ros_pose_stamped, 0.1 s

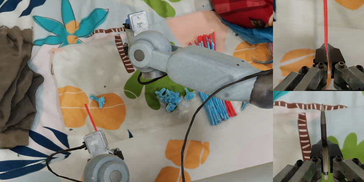R 509 -40 60, 38 1 -92, 2 -100 0, 8. L 217 118 47, 24 3 -97, 14 -99 0, 4. Camera 117 52 1203, 22 -5 -97, -22 -97 0
right_pose: {position: {x: 0.5086, y: -0.0403, z: 0.0596}, orientation: {x: -0.981, y: -0.012, z: -0.194, w: 0.000}}
right_gripper: {position: 0.0083}
left_pose: {position: {x: 0.2175, y: 0.1180, z: 0.0469}, orientation: {x: -0.990, y: -0.072, z: -0.119, w: 0.007}}
left_gripper: {position: 0.0041}

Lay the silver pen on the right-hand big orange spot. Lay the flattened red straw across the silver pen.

right_pose: {position: {x: 0.5066, y: -0.0399, z: 0.0588}, orientation: {x: -0.981, y: -0.013, z: -0.192, w: 0.001}}
right_gripper: {position: 0.0000}
left_pose: {position: {x: 0.2184, y: 0.1159, z: 0.0479}, orientation: {x: -0.990, y: -0.073, z: -0.120, w: 0.004}}
left_gripper: {position: 0.0000}
